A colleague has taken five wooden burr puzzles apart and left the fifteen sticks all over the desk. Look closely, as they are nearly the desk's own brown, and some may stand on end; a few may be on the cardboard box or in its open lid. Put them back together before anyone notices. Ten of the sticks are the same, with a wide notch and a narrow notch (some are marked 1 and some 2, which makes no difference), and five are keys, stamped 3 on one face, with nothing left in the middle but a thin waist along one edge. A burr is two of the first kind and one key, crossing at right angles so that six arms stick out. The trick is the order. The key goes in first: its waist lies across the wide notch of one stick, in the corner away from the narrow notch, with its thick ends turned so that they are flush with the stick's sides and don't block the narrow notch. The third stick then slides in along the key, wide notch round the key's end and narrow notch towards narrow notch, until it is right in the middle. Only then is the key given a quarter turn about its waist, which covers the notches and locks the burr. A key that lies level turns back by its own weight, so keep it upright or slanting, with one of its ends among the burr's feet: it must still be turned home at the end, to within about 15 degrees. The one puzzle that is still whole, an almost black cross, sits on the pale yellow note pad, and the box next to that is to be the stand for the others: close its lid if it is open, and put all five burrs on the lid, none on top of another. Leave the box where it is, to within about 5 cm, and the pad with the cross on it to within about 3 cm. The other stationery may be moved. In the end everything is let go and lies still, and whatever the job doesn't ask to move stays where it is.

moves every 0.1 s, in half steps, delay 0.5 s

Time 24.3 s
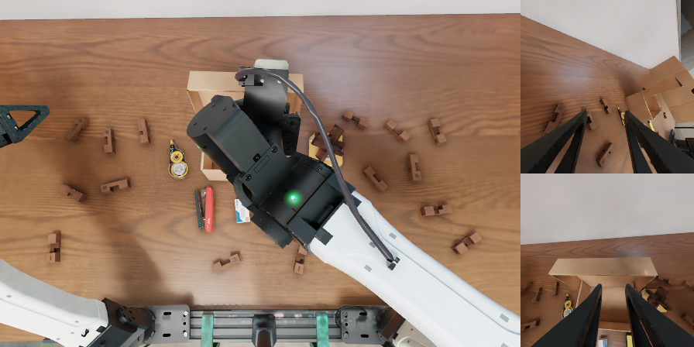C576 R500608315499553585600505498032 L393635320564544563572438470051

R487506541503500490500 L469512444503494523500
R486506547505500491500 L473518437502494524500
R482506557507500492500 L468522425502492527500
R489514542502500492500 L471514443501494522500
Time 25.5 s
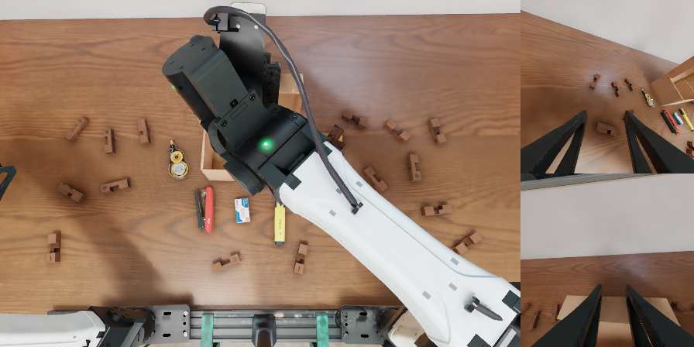C576 R495600332501544590600504497032 L376641291539552576590462480051

R497538521493498491500 L499526439494494522500
R493526515497498493500 L505532433493494524500
R494524513496498495500 L510538417492490525500
R494528513496498495500 L504528439492494521500
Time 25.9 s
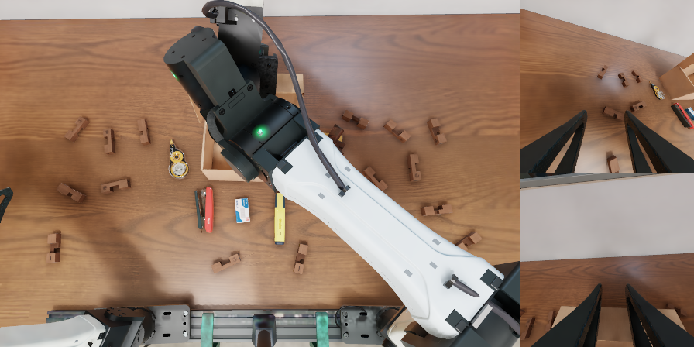C576 R495603336503544590600502496032 L374644280529555579595471485051

R494528513496498495500 L512530442490494520500
R496526511496498495500 L519536437489494522500
R496516507 L526542422488490521500
R496504502 L529548421487486522500
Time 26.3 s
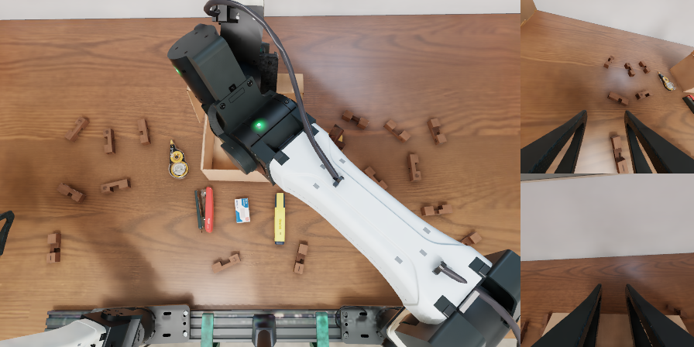C576 R495604337504544590600501495032 L374647270518557580598480492051

R497498501 L532550428487486522500
L534548436487488518500
L524534456488492512500
L528530473490496505500
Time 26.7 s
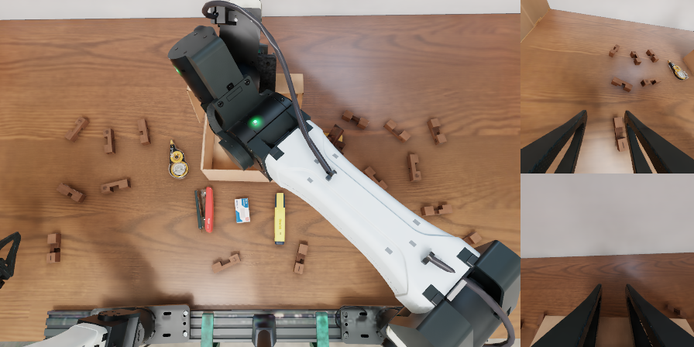C576 R495608338505546589600498496032 L377652260508560579599489498051

L532528482492496502500
L534530483491496499500
L529526483492496498500
L525522485494496499500
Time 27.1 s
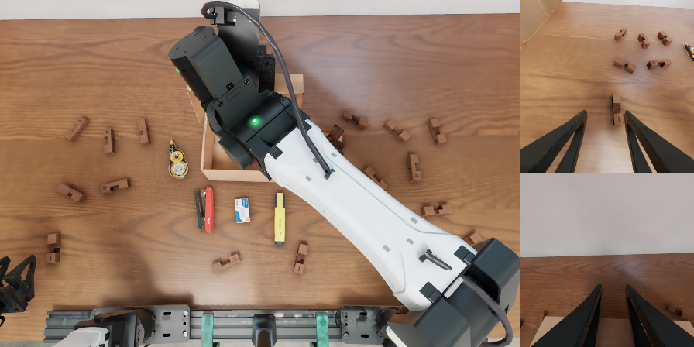C576 R495608338504546589600498496032 L381658250495563577600499507051

L522520487493496500500
L521520489493498500500
L519520488494498499500
L519520488494496499500
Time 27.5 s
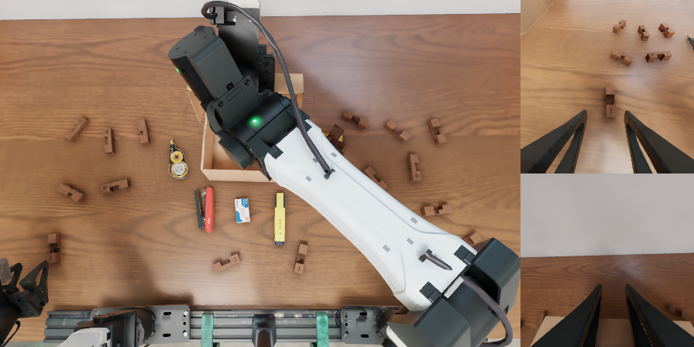C576 R495608338504546589600498496032 L385660248493565576600499509051

L516518489494498499500
L512514491494498499500
L507512492
L509512493
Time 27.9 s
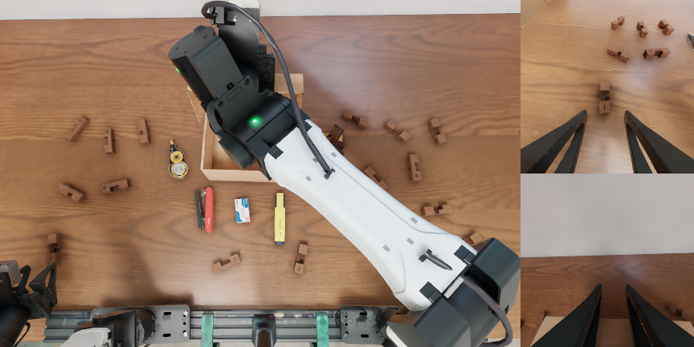C576 R495608338504546589600498496032 L388662247492565576599499511051

L507512492
L507512492
L506510494
L502506497
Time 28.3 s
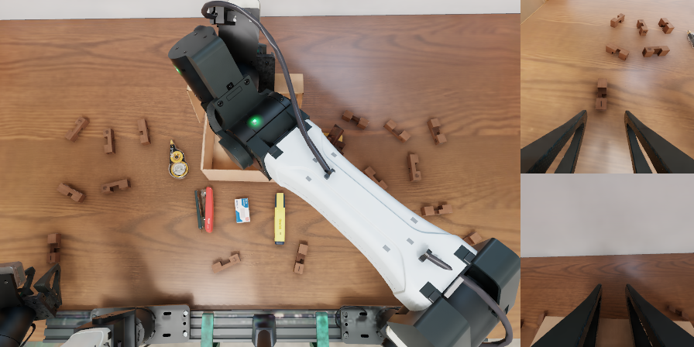C576 R495608338504546589600498496032 L389663246492565575599499512051

hold
hold
hold
R501512498
R504522498503500502500
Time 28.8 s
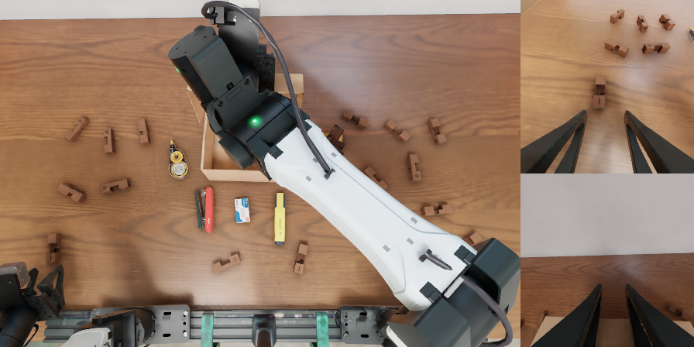C576 R495608338504546589600498496032 L390664246492567574599499512051

R506530494
R507530492
R505514496497500498500
R504510498
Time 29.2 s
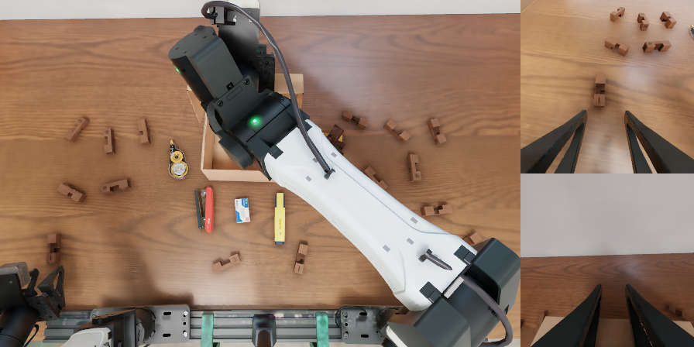C576 R494608339504545589600499496032 L390664246492567574599499512051

R502510497
R501516498498500496500
R501522498496500495500
R500526500494500494500
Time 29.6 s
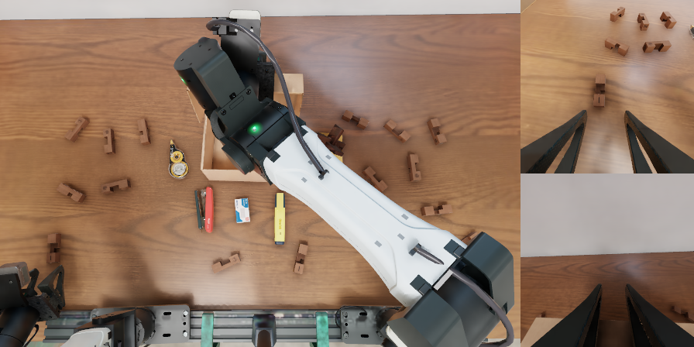C576 R494612339503545589600500496032 L390664246492567574599499512051

R500526500494500494500
R498526499496500495500
R500524500496500495500
R501526498496500495500
R501526498494500494500
R501526498494500494500
R500522500496500495500
R501520498
R501514498
R501510498
R501510498
R501510498
R501510498
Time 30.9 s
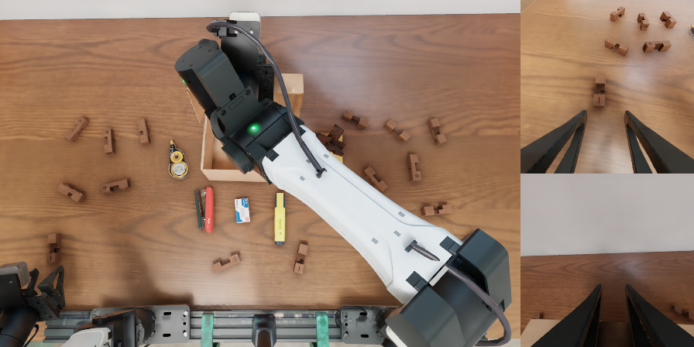C576 R495614339504545589600499496032 L390664246492567574599499512051

R501508498
R501508498
R501508498
R501508498
R501508498
R501506498
R500506500
R498506499
R498506499
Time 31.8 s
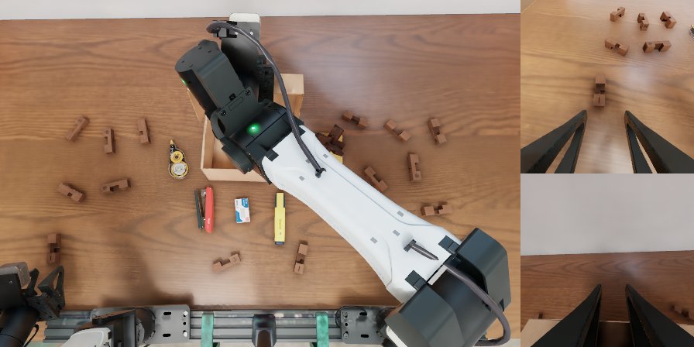C576 R495614339504546589600499496032 L390664246492567574599499512051

R500504500
R500504500
R498504499
R500504500
R500504500
R500504500
R500504500
R500508500
R500510500
R500514500497500498500
R499516502
R499514502
R497514501
R497514501
R497514501
R499514502
R499514502
R497514501
R497514501
R497514501
R499514502
R499514502
R497514501
R497514501
R493516473500498500500
R490518443503498502500
R496524418
R496530406
R497524435495498501500
R497494440503502511500
R489450440514504523500
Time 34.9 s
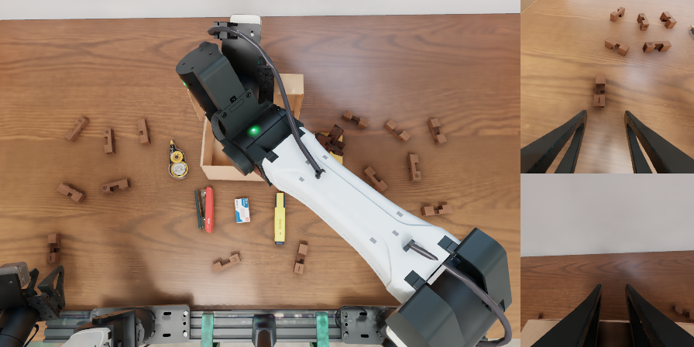C576 R495614337504543590600499495032 L390664246492567574599499512051

R488450427517504526500
R486444426521504531500
R489432456521506531500
R488446465519508530500
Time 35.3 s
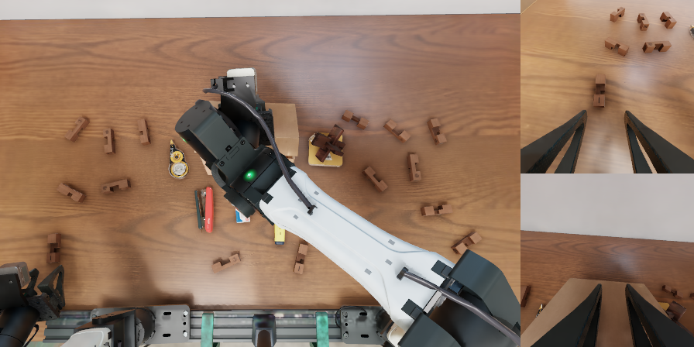C576 R496629323508551586599487499032 L390664246492567574599499512051

R488460465517508529500
R486460468517506529500
R485470470516506528500
R484478472516506528500
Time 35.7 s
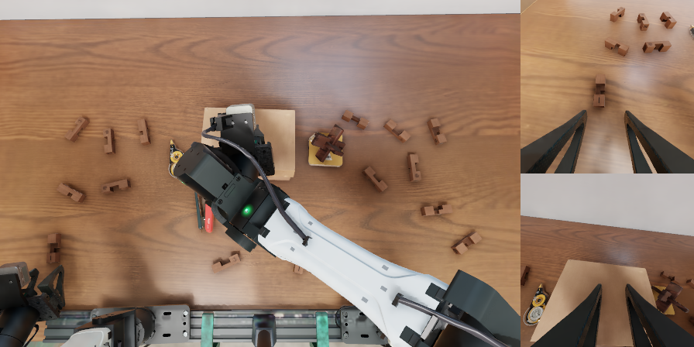C576 R496635310507552585599485501032 L390664246492567574599499512051

R484476476514506527500
R481482481514504527500
R481486489516506528500
R481494489513504524500
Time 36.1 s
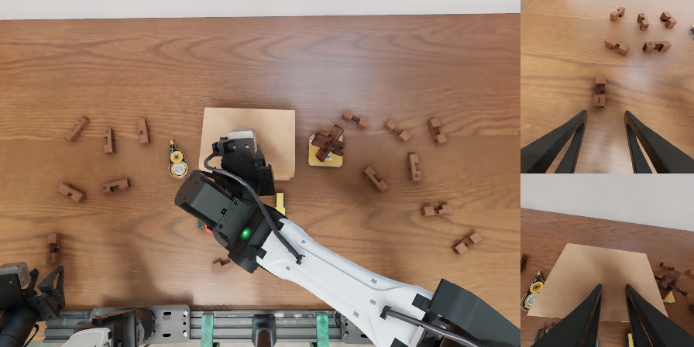C576 R496641303509551586599484500032 L390664246492567574599499512051

R481488493510504522500
R481494496506502520500
R481502496503500518500
R484508495501500517500
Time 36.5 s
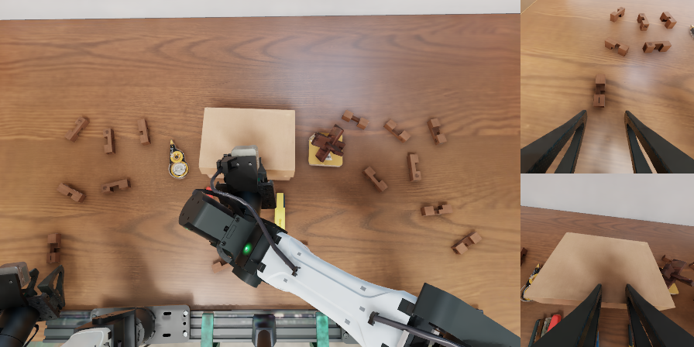C576 R497647299508549587599486499032 L390664246492567574599499512051

R484512495498498515500
R484518495496496514500
R484520495494496513500
R481518500494496513500
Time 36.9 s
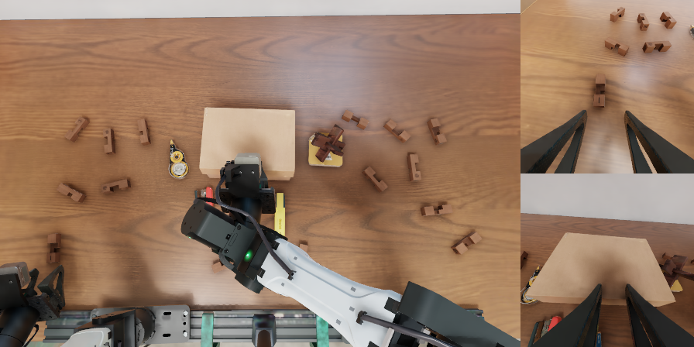C576 R497647298509545589599489495032 L390664246492567574599499512051

R479518504493496515500
R477518503492494514500
R477518500492492514500
R475518499490490513500
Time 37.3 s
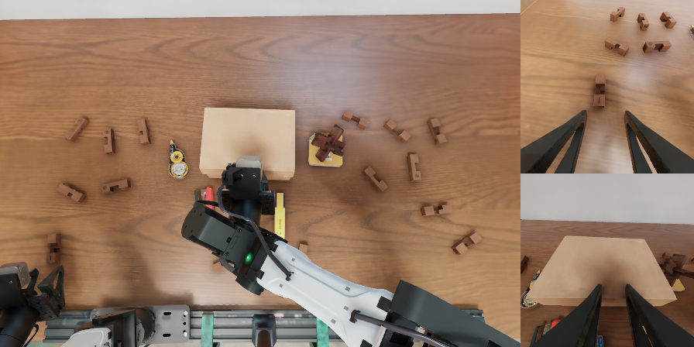C576 R497647298510542590599492493032 L390664246492567574599499512051

R476518497490490513500
R476518497488490512500
R476518497488490512500
R476518497488490512500
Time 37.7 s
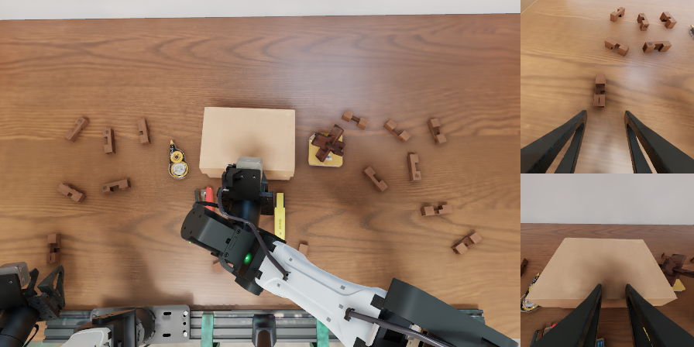C576 R497647298511540591599493492032 L390664246492567574599499512051

R476518497488490512500
R476518497488490512500
R476518497488490512500
R476518497488490512500
R476518497488490512500
R476518497488490512500
R488504500496494507500
R500492500501500503500
R500478500503500507500
R496462500504498512500
R493442500508498519500
R490424501509498524500
R497420521498500520500
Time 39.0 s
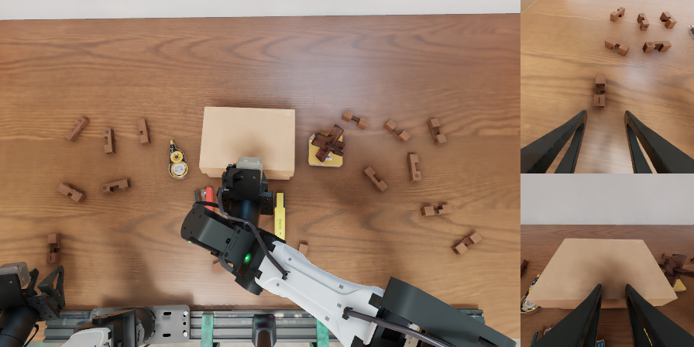C576 R497647299511539591599493491032 L390664246492567574599499512051

R500416539489502514500
R505416569486506520540
R503420584486510527540
R493424573491508530539
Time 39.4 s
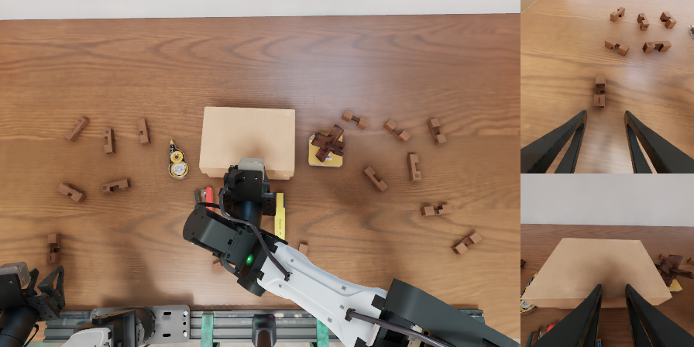C576 R499647298512539591599490491032 L390664246492567574599499512051

R497432571491508530520
R506444571489508526510
R514450574488510523500
R519452572489512526500
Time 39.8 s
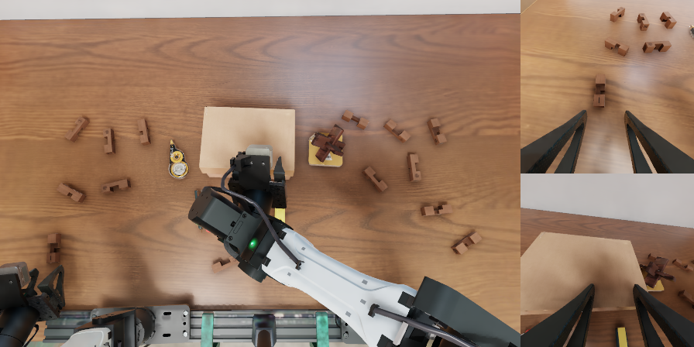C576 R507646304521550584597480488071 L390664246492567574599499512051

R522454572489512526500
R525454571491514527500
R532460566489514526500
R537466562486516527500
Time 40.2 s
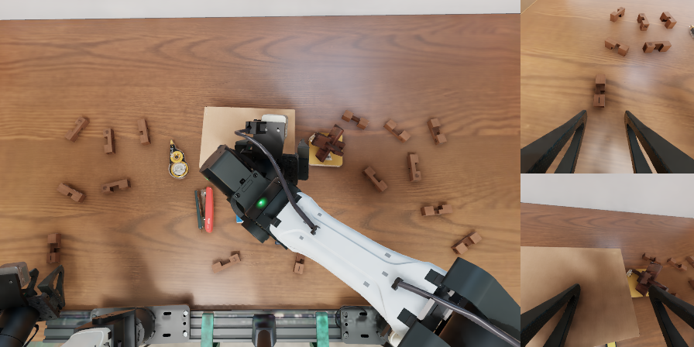C576 R514645312527561574596478483091 L390664246492567574599499512051

R538468558489514526500
R543474556488516528500
R550480549486516527500
R548482545489516526500
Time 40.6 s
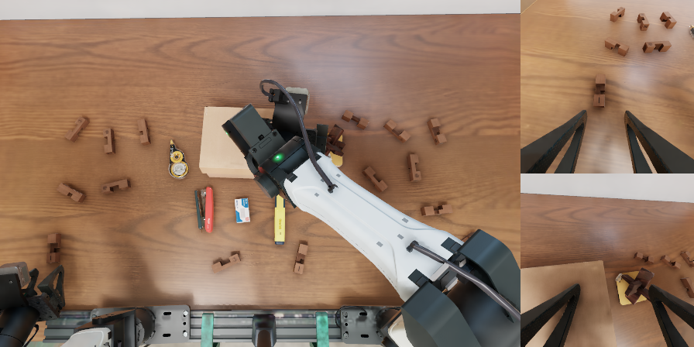C576 R523645320532571563595478477091 L390664246492567574599499512051

R550482544489518526500
R543466549496518530500
R535454554503518530500
R542458546502520532500
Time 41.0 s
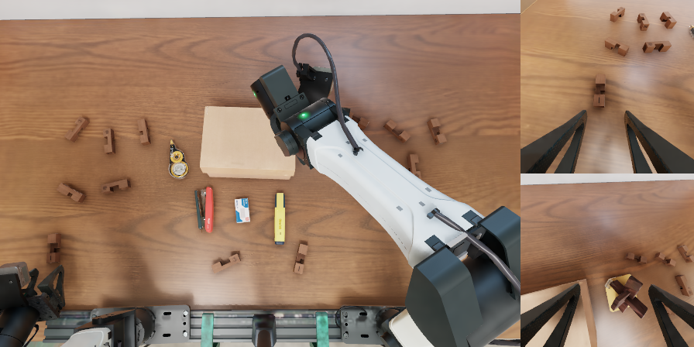C576 R534647325534581548593479470091 L390664246492567574599499512051

R547464542499522532500
R540464543503520530500
R544466543505520531500
R546466540504522533500
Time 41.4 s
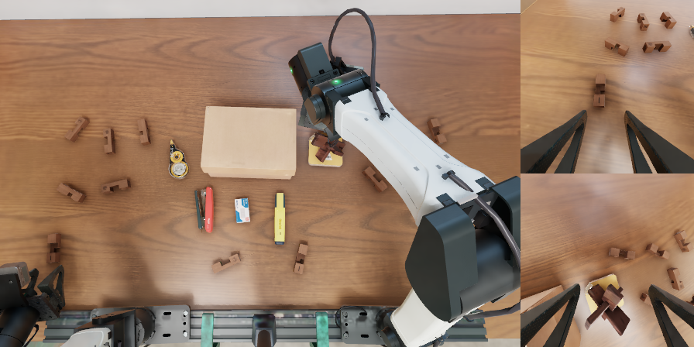C576 R547652326534589530590478463091 L390664246492567574599499512051

R539462540507520527500
R545466538509522528500
R548470536508524530500
R538468537510520527500
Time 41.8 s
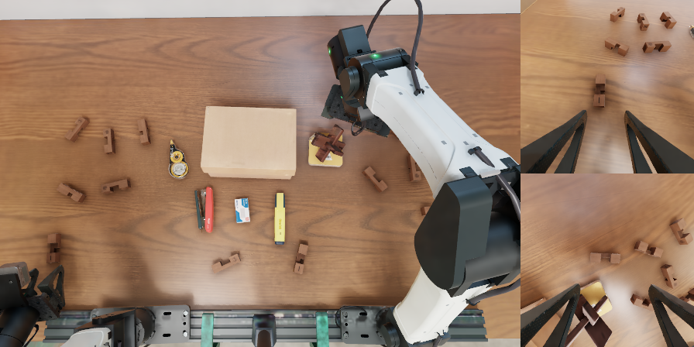C576 R558655326529595514587481455091 L390664246492567574599499512051

R542472539512522526500
R537472539515520525500
R535470539516520524500
R525464541517514518500
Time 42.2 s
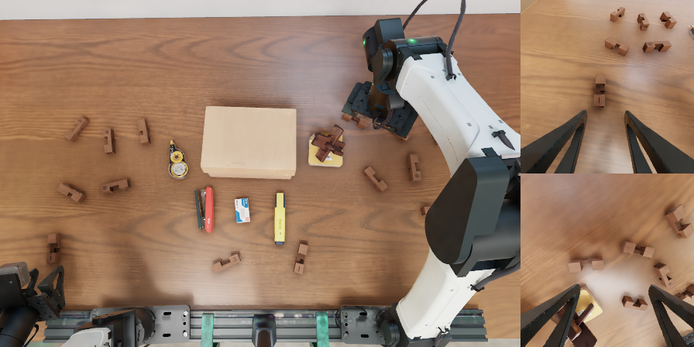C576 R568658324520598501583484446091 L390664246492567574599499512051

R515466542520512514500
R510468541521510512500
R511470539520510510500
R517472538518510509500
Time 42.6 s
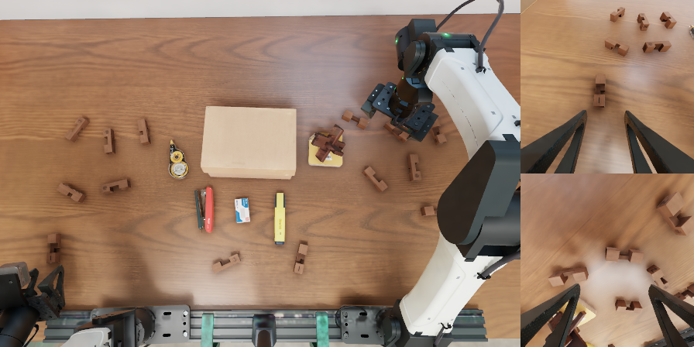C576 R577662323510599493577488438091 L390664246492567574599499512051

R515472537518510509500
R512472538519508507500
R511468539519508507500
R512470538519508507500
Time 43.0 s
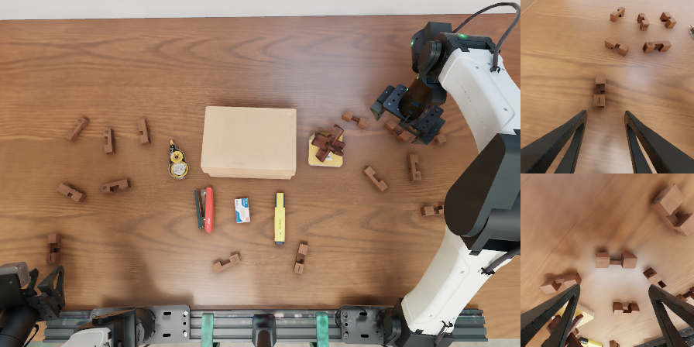C576 R579664322505600491575491435091 L390664246492567574599499512051

R511470539520508505500
R509466540520508505500
R503462542521506503500
R501462540521506503500
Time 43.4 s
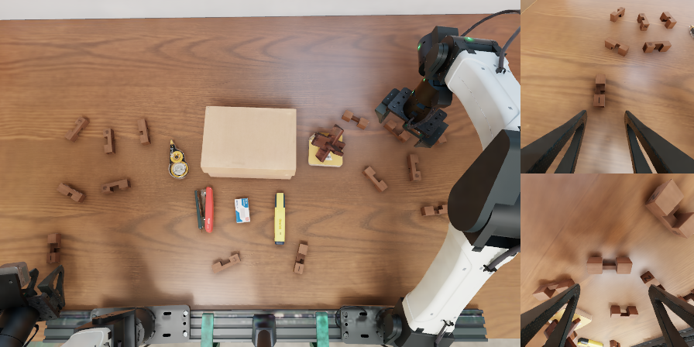C576 R581666321502599489574491433091 L390664246492567574599499512051

R501462540521506503500
R501462540520506502500
R502462539520504502500
R504466533516504500500
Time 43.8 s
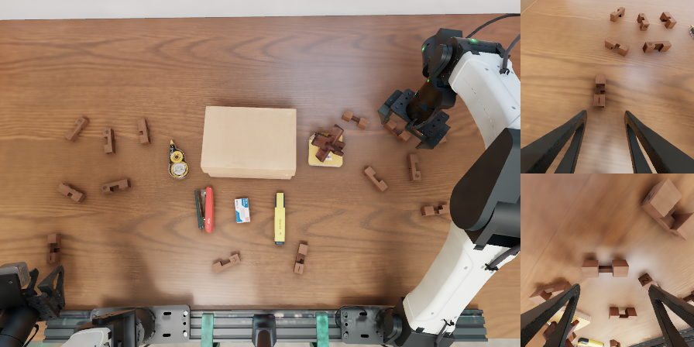C576 R583667321501599489573491432091 L390664246492567574599499512051

R502474520512504500500
R502478513507502500500
R502480508505502499500
R501482505
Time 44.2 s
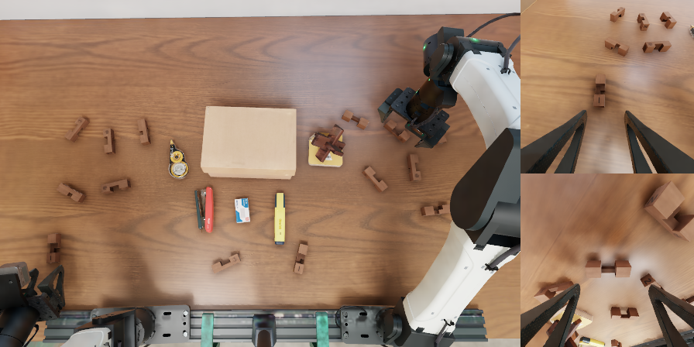C576 R582665324500600492572495431091 L390664246492567574599499512051

R502488501
R501492498
hold
hold
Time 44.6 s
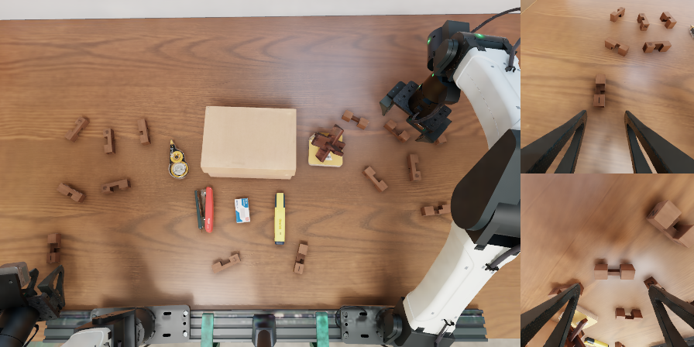C576 R583664326499600496571498430091 L390664246492567574599499512051

hold
hold
R511528490497502501500 L491504507500502500500
R519552481495504501500 L484508511500504500500
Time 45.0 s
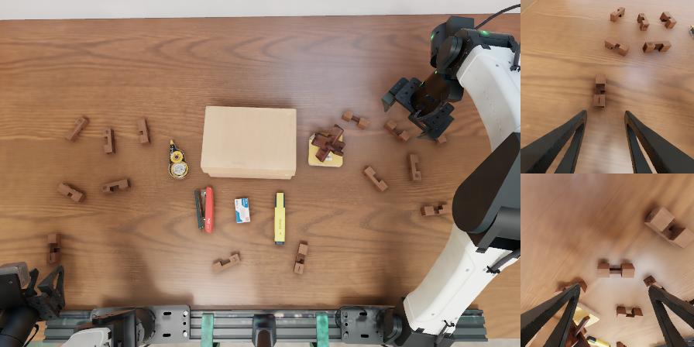C576 R583662326499600497571499430091 L390664246492567574599499512052

R517560475492504502500 L486510512
R510566468487502502500 L488514516
R500570477489498503500 L486520520
R496562476489498503500 L492516516
R491554480489496503500 L509522517500500488500
R488546486490496501500 L516526516498500487500
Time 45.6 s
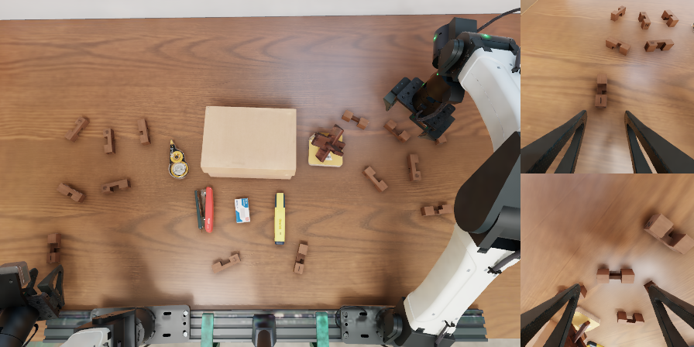C576 R585665326499600499569500428091 L389666246492567574599500511052

R486544489492496502500 L522530518499500486500
R484542488490496501500 L524530514498498485500
R486544485490496501500 L520524510498498487500
R487544483489496503500 L512516507499498490500
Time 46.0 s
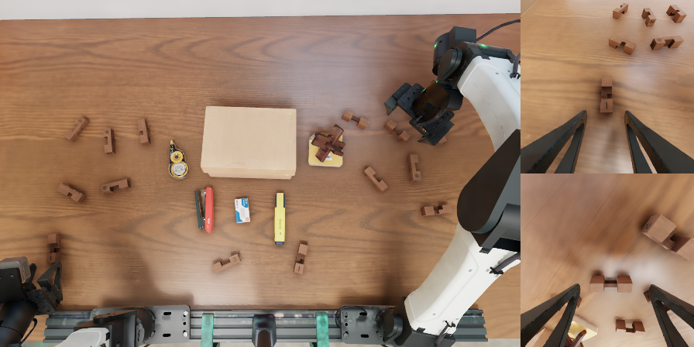C576 R586668327500600501569501428091 L386667248491567574599503510052

R485544482487496502500 L504510505499498495500
R486544480487496502500 L498508508
R486542480487496502500 L495506509499498497500
R486544480487496502500 L496506507
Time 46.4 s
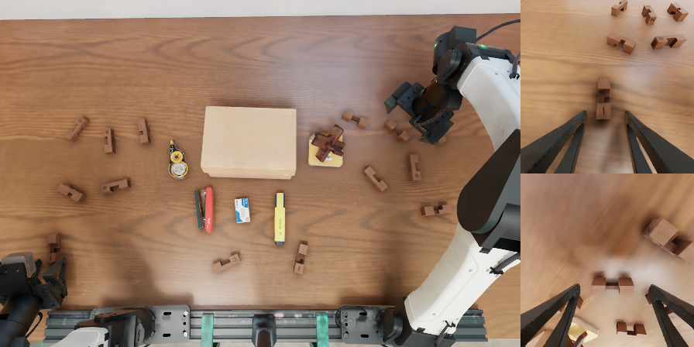C576 R586668328500600502569502428091 L387670250492567574599500510052

R486542480487496502500 L500506504
R489534484490496501500 L502506504
R495516492 L502506504
L502506504
